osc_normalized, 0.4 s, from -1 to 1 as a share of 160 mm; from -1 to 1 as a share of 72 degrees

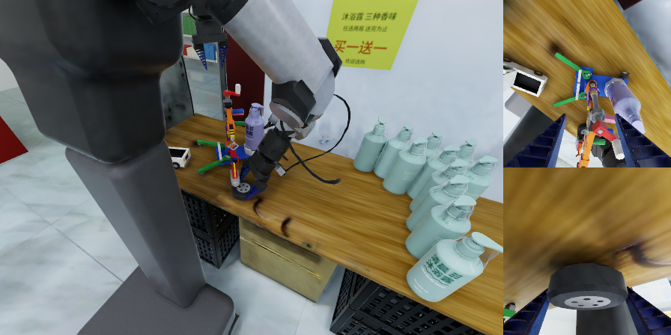R 202 -180 25, -36 33 -87, -68 -73 0, 84. L 447 72 351, 4 -3 -100, 72 -69 5, 59. Camera -279 -440 585, 69 33 -64, 44 -90 1

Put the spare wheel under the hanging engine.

[0.002, 0.017, -0.040, -0.002, 0.001, -0.016, 0.16, 0.000, 0.000, 0.000, 0.000, 0.000, 0.000, -0.15]
